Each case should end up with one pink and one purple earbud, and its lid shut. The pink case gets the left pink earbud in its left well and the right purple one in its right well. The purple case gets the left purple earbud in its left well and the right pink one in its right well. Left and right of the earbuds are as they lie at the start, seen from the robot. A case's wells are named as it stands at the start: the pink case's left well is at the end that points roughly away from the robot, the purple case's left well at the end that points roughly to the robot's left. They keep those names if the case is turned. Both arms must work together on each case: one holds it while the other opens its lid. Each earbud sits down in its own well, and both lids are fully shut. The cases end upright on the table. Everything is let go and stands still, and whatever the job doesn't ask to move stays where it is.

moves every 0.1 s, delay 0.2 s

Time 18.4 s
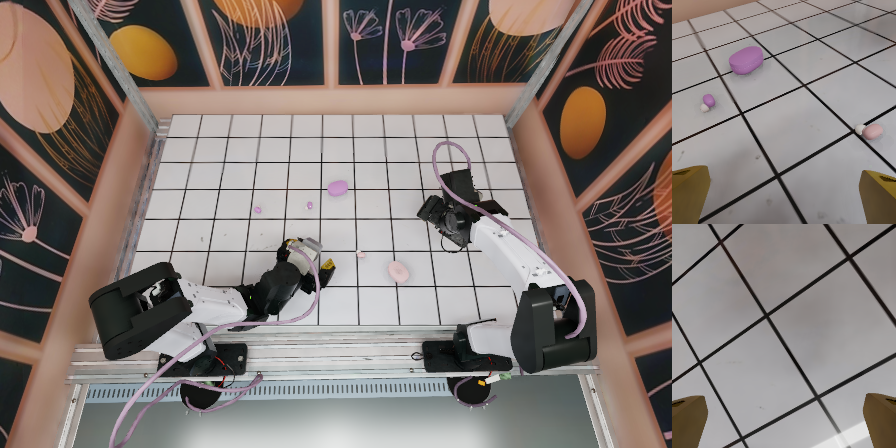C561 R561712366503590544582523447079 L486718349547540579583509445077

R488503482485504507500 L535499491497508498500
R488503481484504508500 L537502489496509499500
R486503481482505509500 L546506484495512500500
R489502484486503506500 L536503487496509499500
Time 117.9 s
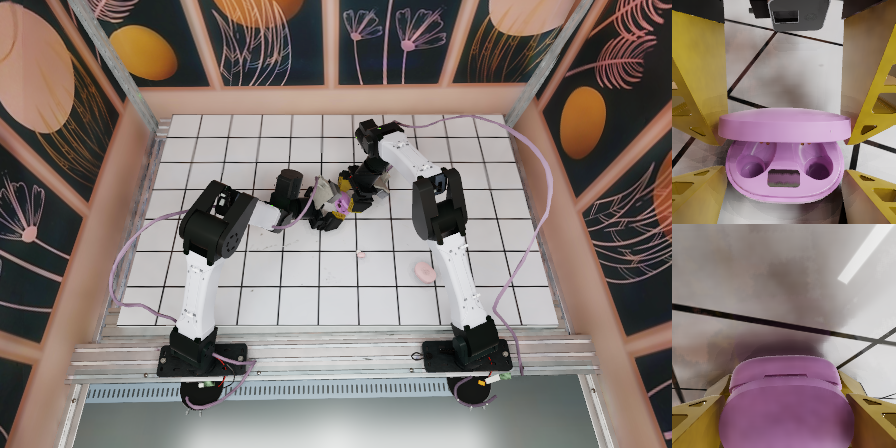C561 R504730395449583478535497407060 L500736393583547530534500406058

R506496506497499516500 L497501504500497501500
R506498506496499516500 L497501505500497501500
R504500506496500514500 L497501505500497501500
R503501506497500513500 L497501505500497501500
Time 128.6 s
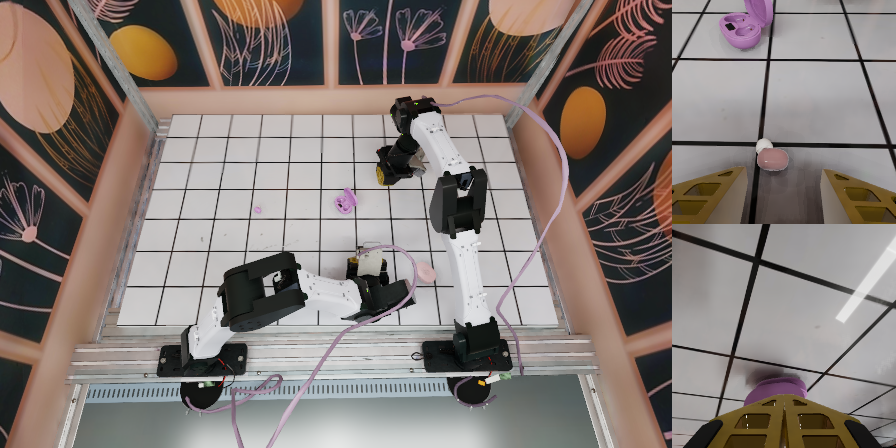C561 R527720403464592486535500407000 L515729352501549587600500498035

L492524507497501504500
L492525506497501504500
L492524505497501504500
L492523504497501504500
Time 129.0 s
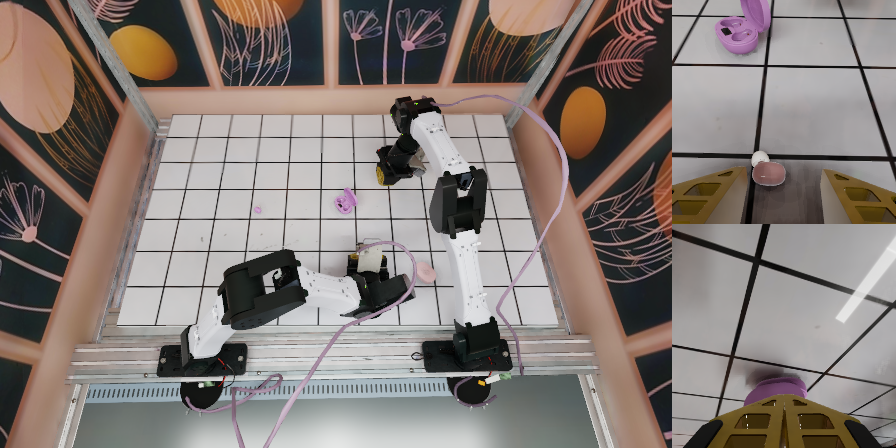C561 R527720403464592486535500407000 L515730354502549587600500498035

L491522503497500503500
L491522502497500503500
L491522501497500504500
L491521501497500504500
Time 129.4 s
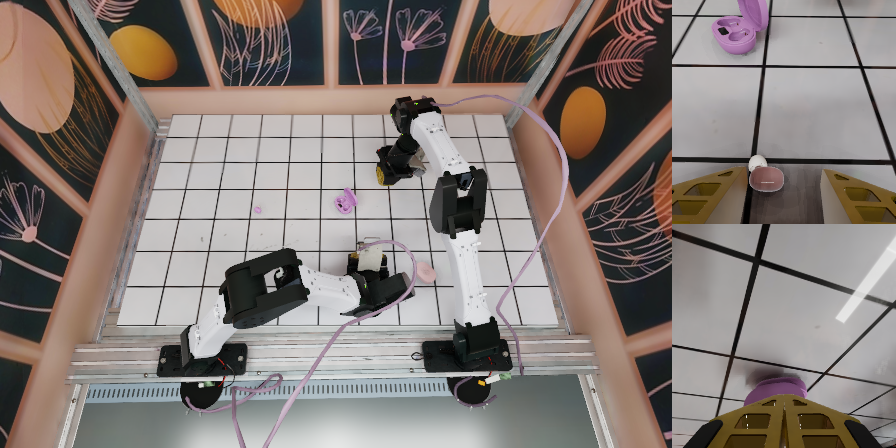C561 R527720403464592486535500407000 L516731355502549587600500498035

L491521501497500504500
L491518501497500503500
L495511500
L499503500
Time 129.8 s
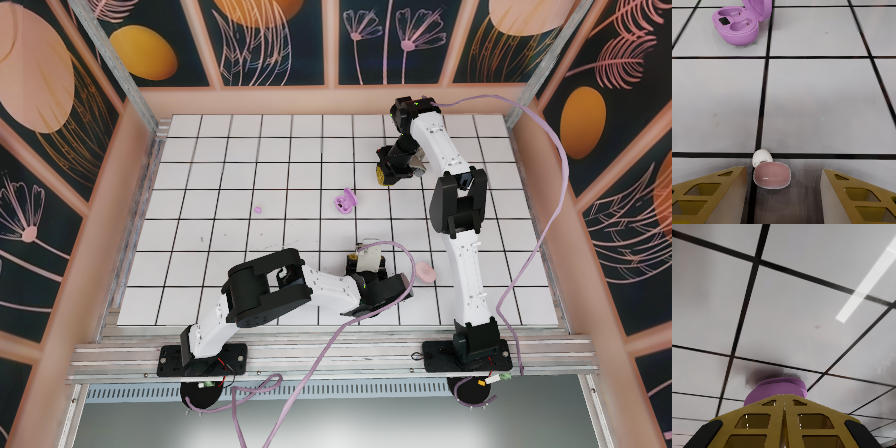C561 R527720403464592486535500407000 L514735355500550586600503498035

hold
hold
hold
hold
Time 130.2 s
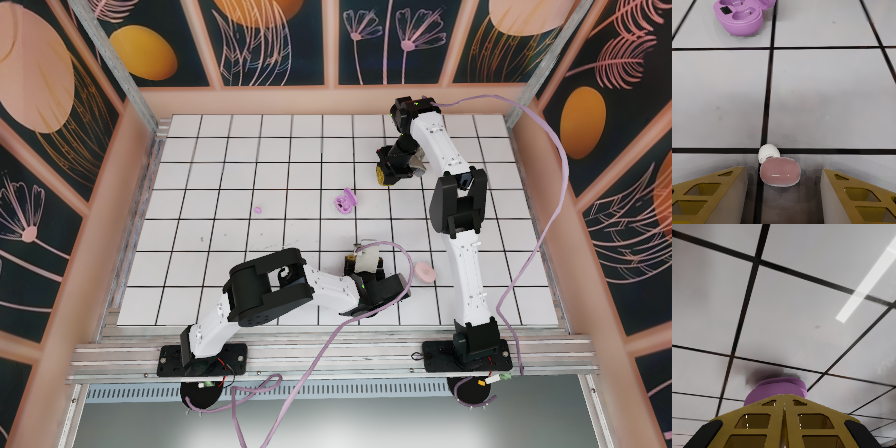C561 R527720403464592486535500407000 L513736355500551586600503498035

L499501499500500501495
L499501499500501501495
L499501499500500501494
L499501499500500501494
L498501499500500501494
L498501499500500501494
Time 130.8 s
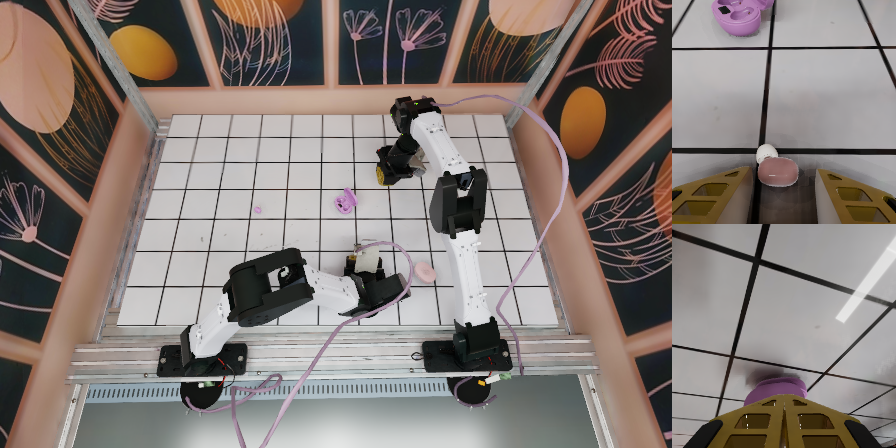C561 R527720403464592486535500407000 L514736355501551586600502498027

L498501499500500501494
L498501499500500501494
L498501499499500501494
L498501499499500501494
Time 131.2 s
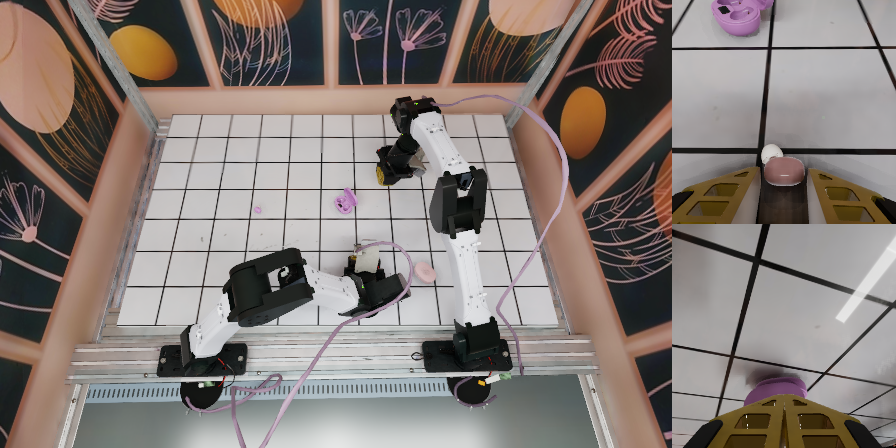C561 R527720403464592486535500407000 L514736355501551586600502498020

L498501500500500501495
L499500500500500501507
hold
hold
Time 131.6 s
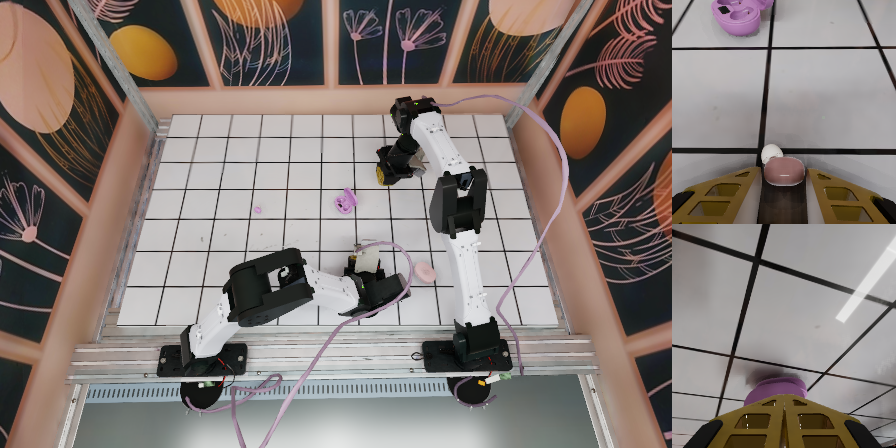C561 R527720403464592486535500407000 L514736355501551586600502498020

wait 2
L499491500
L499482500
L497478504493499496500
L496473508487498491500
L497469513482497485500
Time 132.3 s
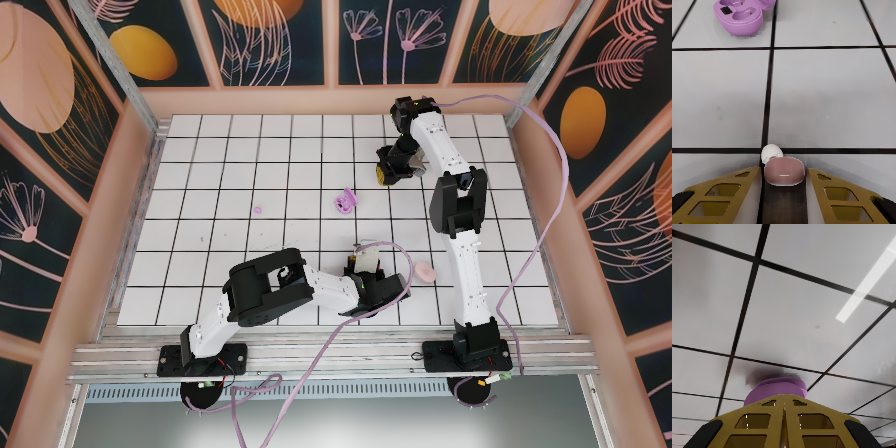C561 R527720403464592486535500407000 L512736355499552585600505498020

L500466516481495480500
L505464516480495477500
L510464516480496475500
L512463517481496474500
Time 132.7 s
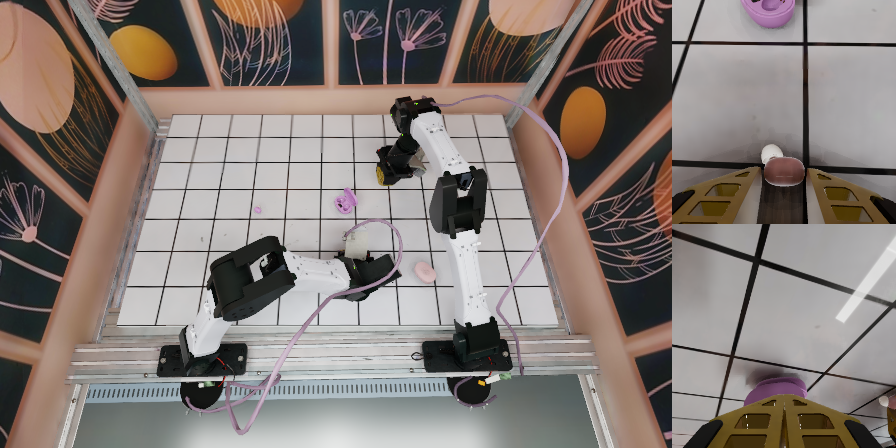C561 R527720403464592486535500407000 L506734359498569572600500503020

L512462517481496474500
L513461518481496474500
L513460518481496474500
L513460518482496474500
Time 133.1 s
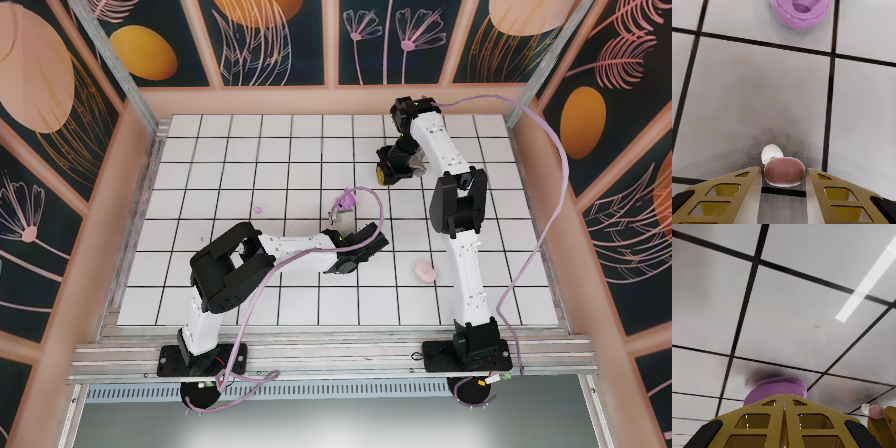C561 R527720402464592486535500407000 L502731364505584555599487511020

L512459518482496474500
L512459518482496474500
L512458519483496474500
L512459519483496474500
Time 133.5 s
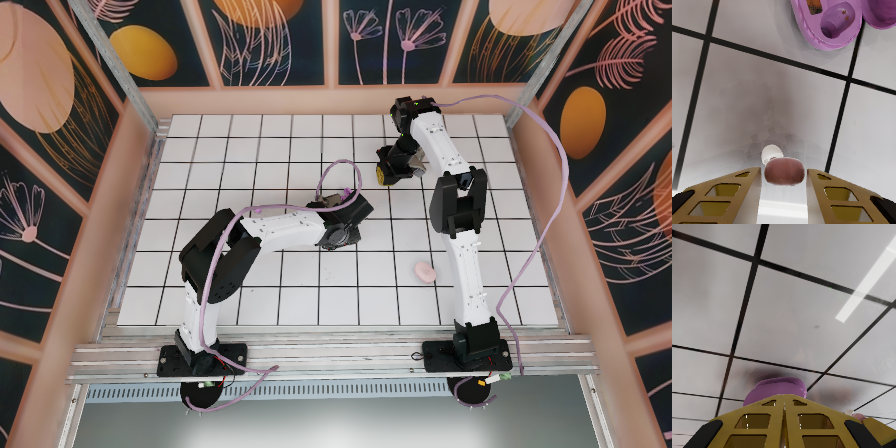C561 R527720402464592486535500407000 L499729370515592535594476523020

L511463519482497475500
L511467519481497476500
L510473518480497477500
L508479516479498478500
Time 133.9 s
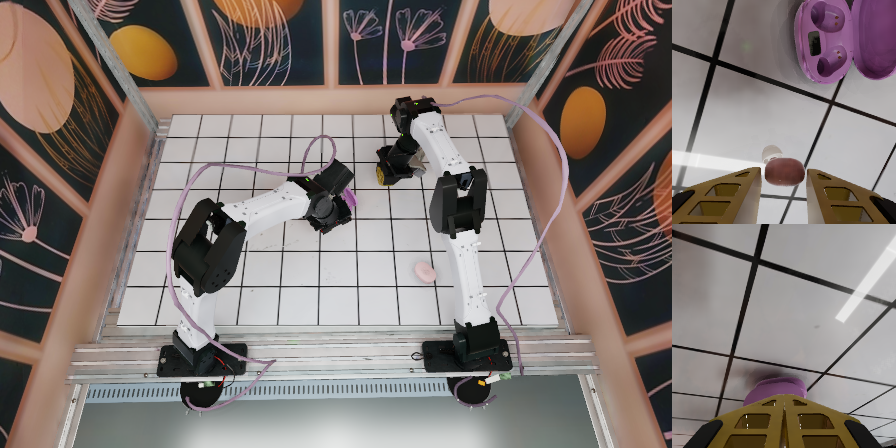C561 R527720402464592486535500407000 L497722377531593520587464535020

L507480515478498479500
L507478517479498478500
L507476518479497478500
L507477517480498479500
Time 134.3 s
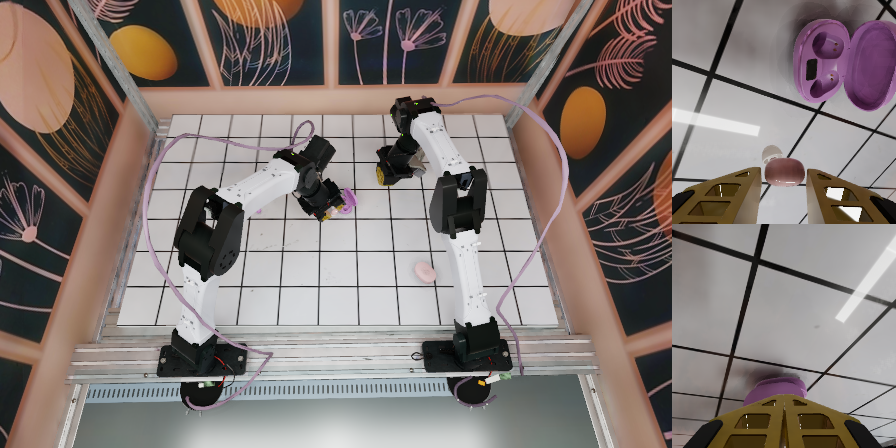C561 R527720402464592486535500407000 L495721383544590501578461548020

L507479514481498480500
L507480509485499483500
L509484505489500485500
L511485506493501487500
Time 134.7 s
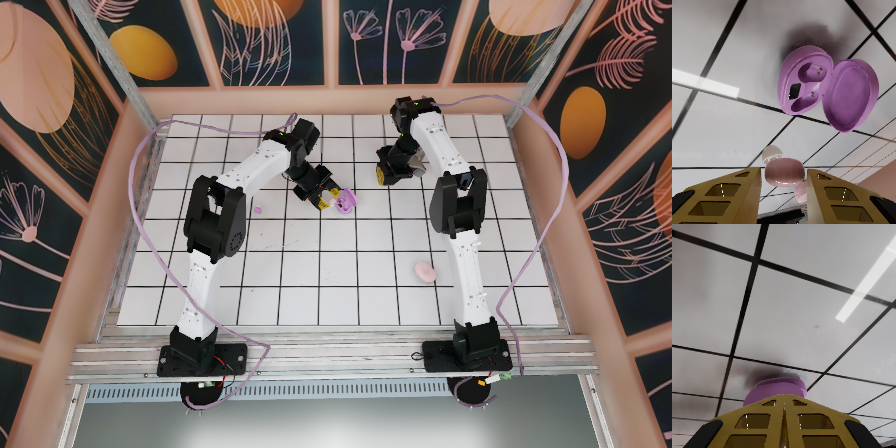C561 R527720402464592486535500407000 L493720389556582487570461560020

L512487508495501488500
L511488510497501489500
L509489511497500489500
L508489512497500490500
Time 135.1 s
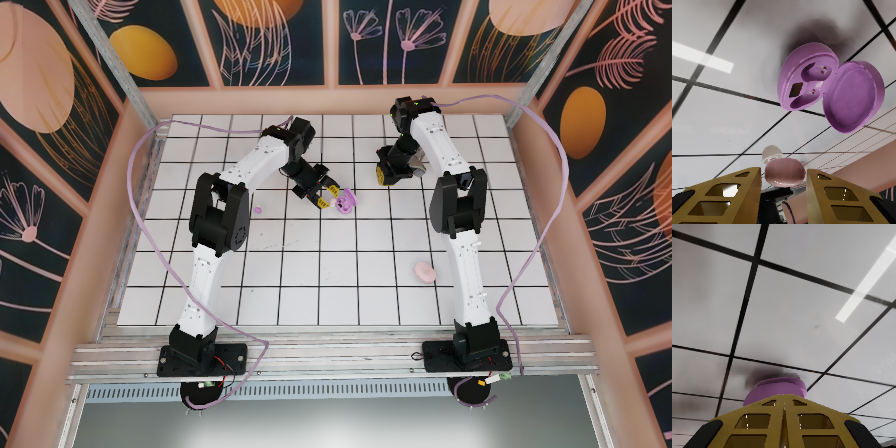C561 R527720402464592486535500407000 L494721389561577480567463564020

L508487511499500491500
L508486508500500492500
L508484505501500492500
L508484506502500493500
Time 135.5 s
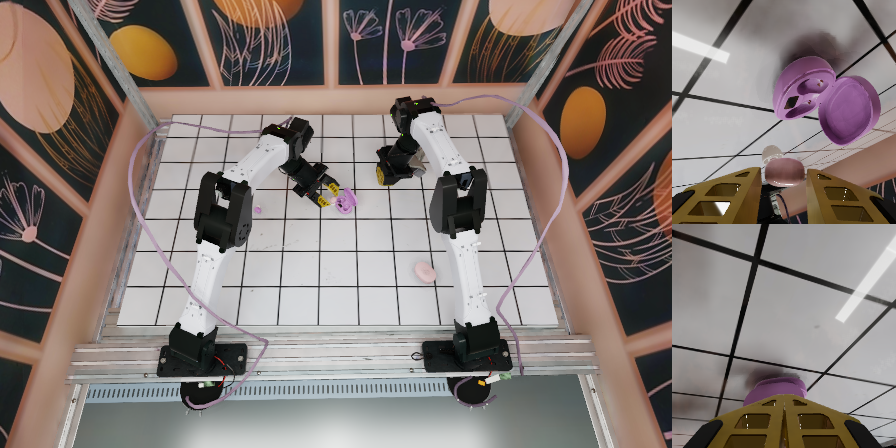C561 R527720402464592486535500407000 L494723391563574478566464566020

L508484506502500493500
L508484506502500493500
L507486506502500494500
L505489506502500496500
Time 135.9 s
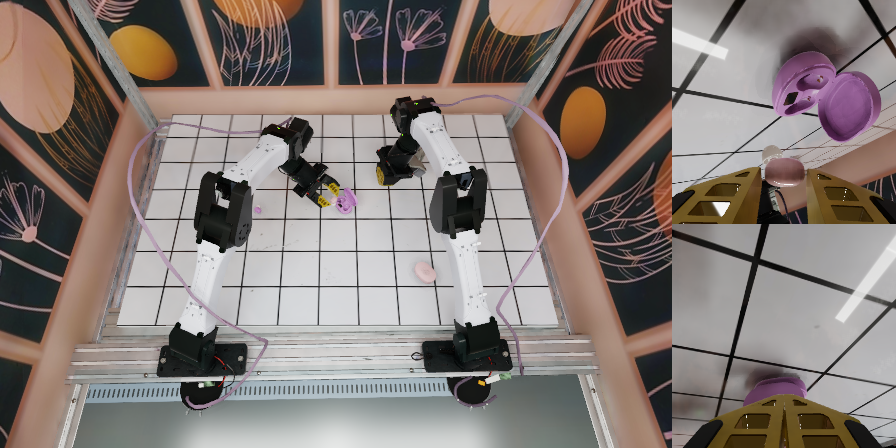C561 R527720402464592486535500407000 L495721391565572477565463566020

L502495504
L501499502
L500503500
L499503500
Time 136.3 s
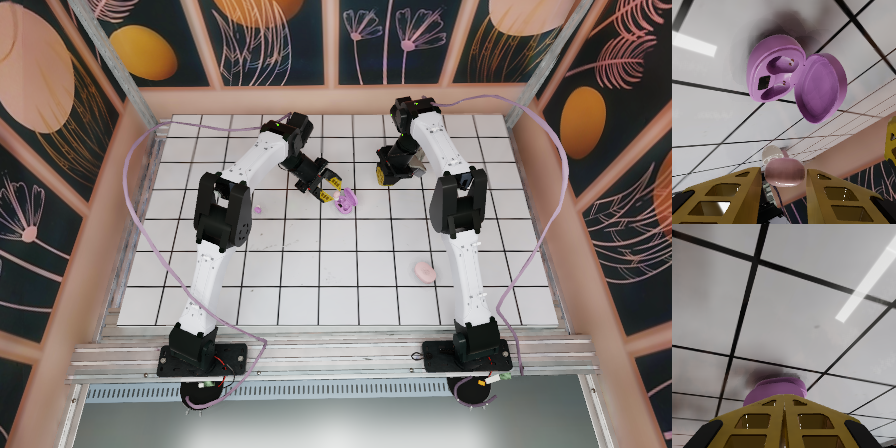C561 R527720402464592486535500407000 L496718392568570479563458565020

L499503500
L500502499
L500502500
hold
hold
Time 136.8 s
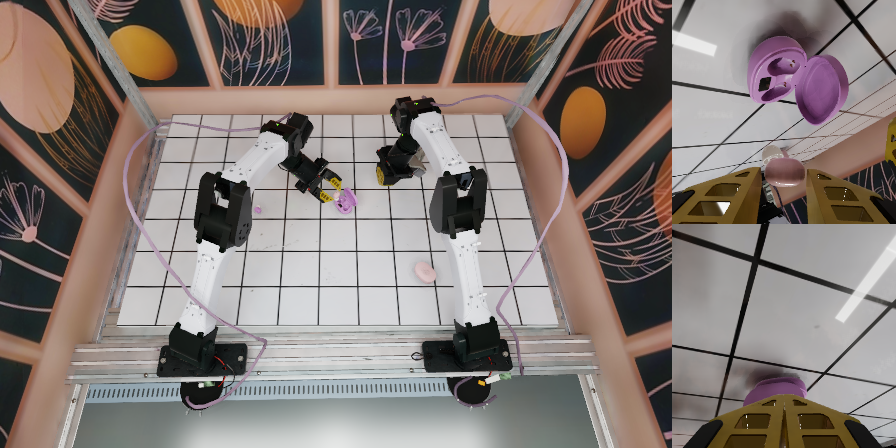C561 R527720402464592486535500407000 L496719392568570478563459566020

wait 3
L502500499500497500500
L505500498500494500500
L508500498500492500500
L510492499503491500500
L512482504507490498500
L514477504509491498500
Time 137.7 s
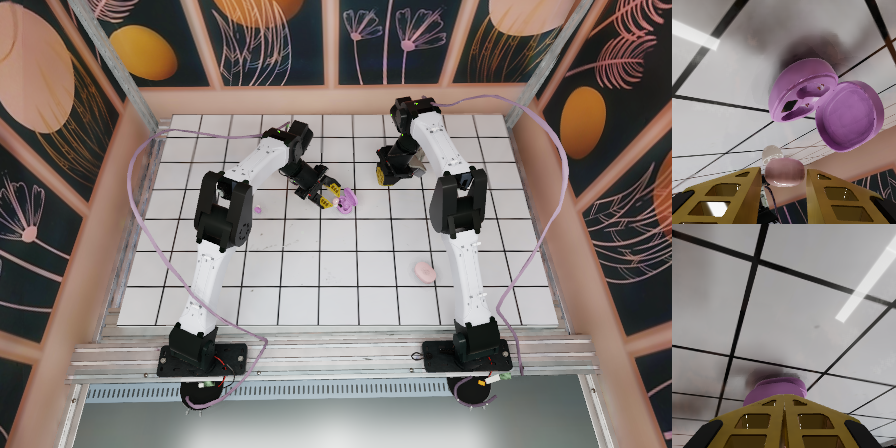C561 R527720402464592486535500407000 L495726390567570477560467573020

L515478504510492498500
L515482505509492498500
L512488504508493499500
L510490505508494499500
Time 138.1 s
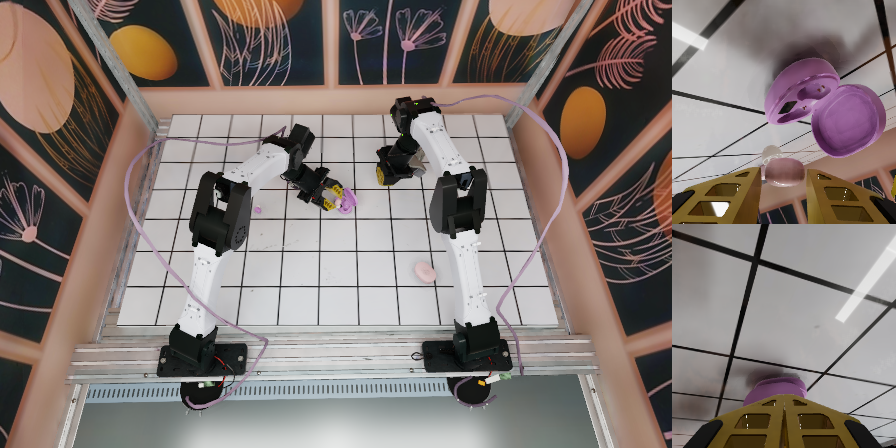C561 R527720402464592486535500407000 L498725390569570484553465577020

L509490505508495499500
L508487505509497499500
L507485504509498498500
L507485504509499498500
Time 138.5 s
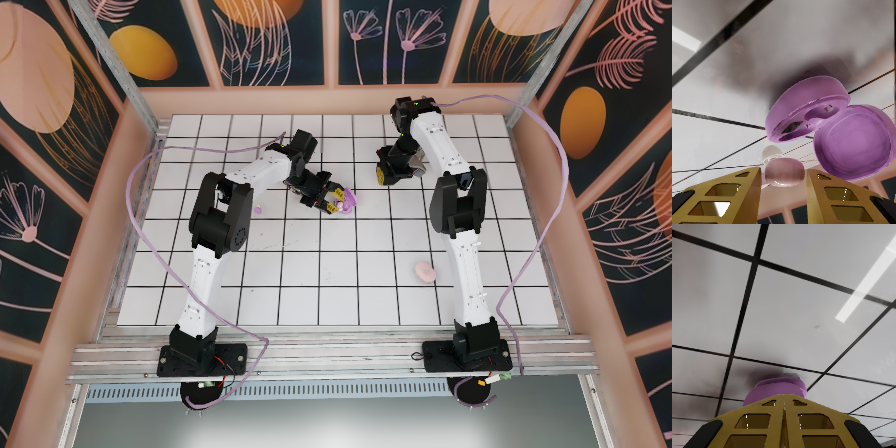C561 R527720402464592486535500407000 L499729390569571487549467580020

L506487503508500498500
L506488502508500499500
L505488501507500499500
L505488500507500499500
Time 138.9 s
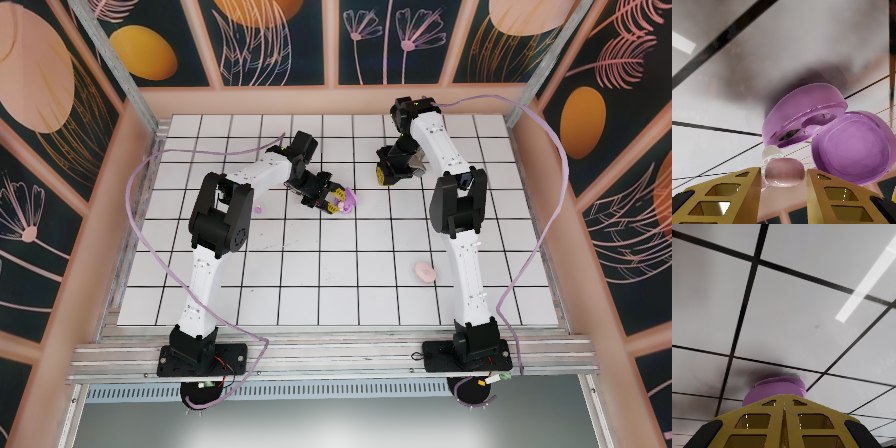C561 R527720402464592486535500407000 L499729391570570489548464580020

L504488500507500500500
L504488500506500500500
L504488500506500500500
L504488500506500500500
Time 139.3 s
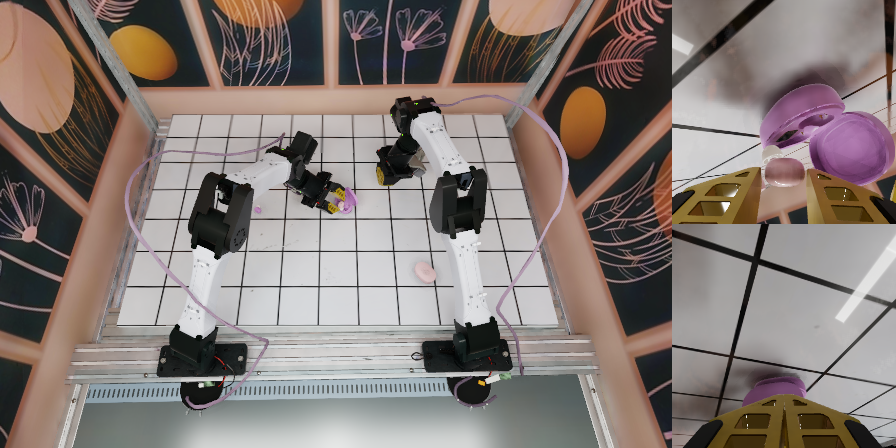C561 R527720402464592486535500407000 L499729391570570490548463580020

L504488501505500499500
L502490503503500499500
L500494503
L499498502
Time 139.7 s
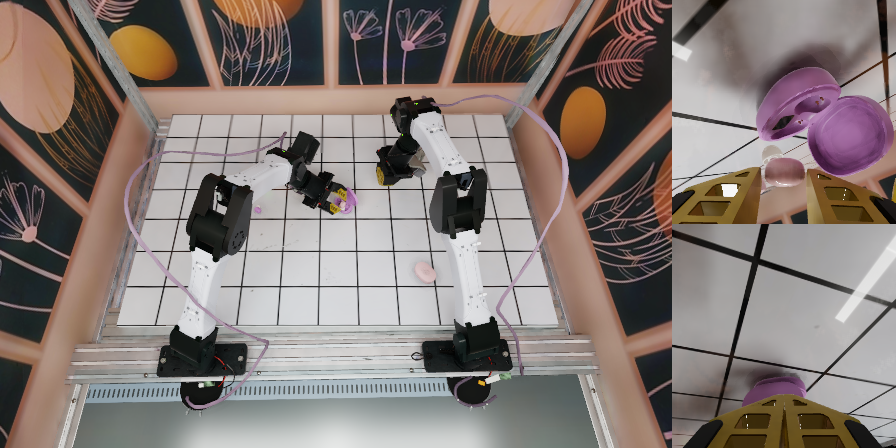C561 R527720402464592486535500407000 L501727391570571493548460578020

L499499502
L499499502
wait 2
L502500502
L504501503
L504503502
L502508501
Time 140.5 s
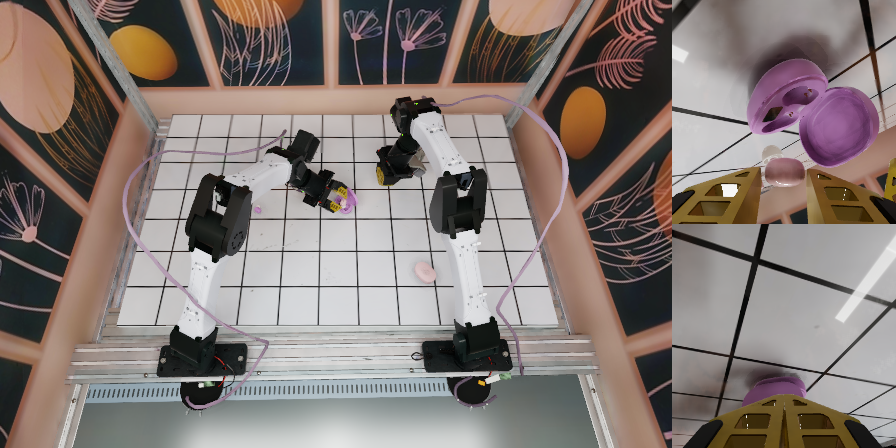C561 R527720402464592486535500407000 L501725391571571494548458577020

L501512499
L501514499
L501515499
L501516499
L501517499
L501518499
L501518499
L501518499
L501518499
L501518499
L501518498
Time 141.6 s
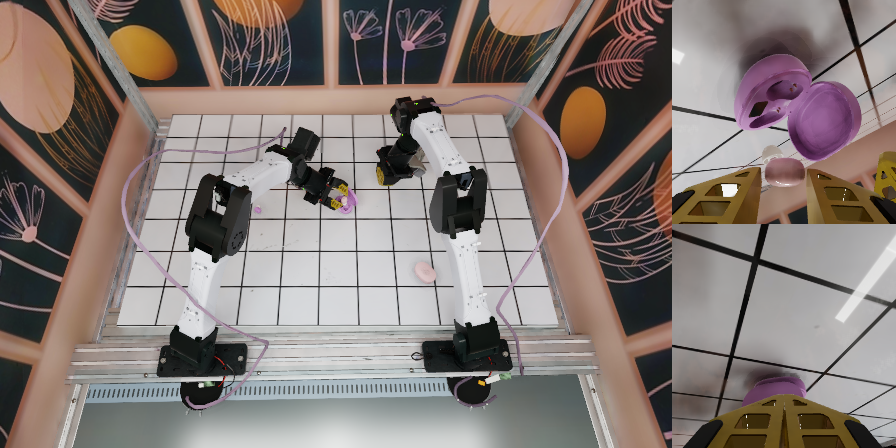C561 R527720402464592486536500407000 L501725392571570495548457577020

L500515498
L500509498
L500503498
hold
